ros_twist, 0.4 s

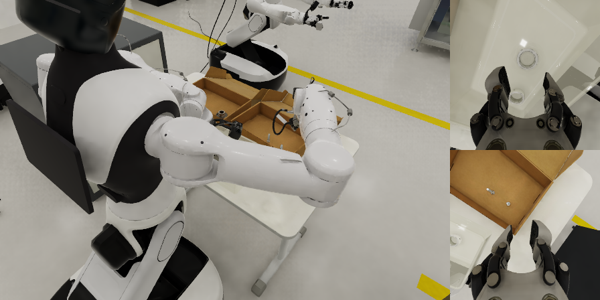R 528 -288 175, 46 25 -85, 47 -88 0, 33. L 321 -67 74, 17 -30 -94, -87 -50 0, 64. Camera -307 -582 879, 57 44 -69, 61 -79 0

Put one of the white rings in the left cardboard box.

right_twist: {linear: {x: 0.000, y: 0.000, z: 0.000}, angular: {x: 0.00, y: 0.00, z: 0.00}}
right_gripper: {position: 0.034}
left_twist: {linear: {x: -0.003, y: -0.003, z: -0.011}, angular: {x: 0.00, y: 0.00, z: 0.00}}
left_gripper: {position: 0.065}
